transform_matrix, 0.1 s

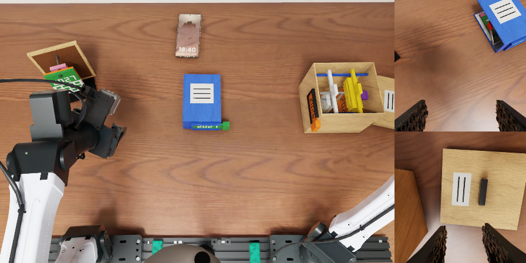R 375 -545 143, 30 2 -95, -11 -99 -6, 33. L 263 213 198, 54 -30 -79, -44 -89 4, 60. Camera 3 20 883, 34 0 -94, 0 -100 0
right matrix: 0.948 -0.112 0.297 0.375 -0.124 -0.992 0.023 -0.545 0.292 -0.059 -0.954 0.143; gripper: 0.033
left matrix: 0.718 -0.445 0.536 0.263 -0.330 -0.895 -0.301 0.213 0.613 0.040 -0.789 0.198; gripper: 0.060

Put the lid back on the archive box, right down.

right matrix: 0.948 -0.201 0.247 0.368 -0.206 -0.979 -0.008 -0.563 0.243 -0.044 -0.969 0.109; gripper: 0.034
left matrix: 0.717 -0.446 0.536 0.263 -0.330 -0.894 -0.303 0.213 0.614 0.040 -0.788 0.198
